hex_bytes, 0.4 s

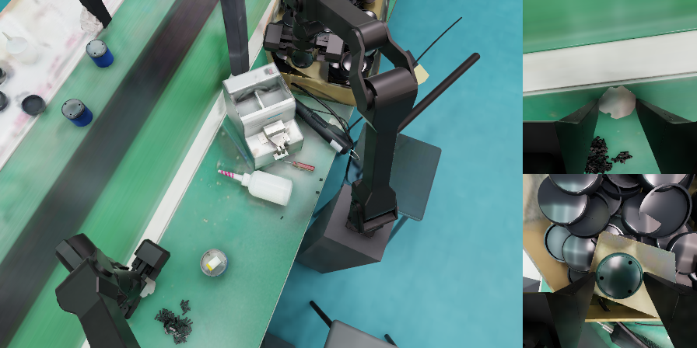R 101 717 559, 6 97 23, 98 -1 -22, 54. L -259 771 -1, 2 100 -1, 51 0 86, 40. Camera 783, 0 95 32, 100 0 0

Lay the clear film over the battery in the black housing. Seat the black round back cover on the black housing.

7868D84E78517F66D06CC75E87C4F18117F3A8C927
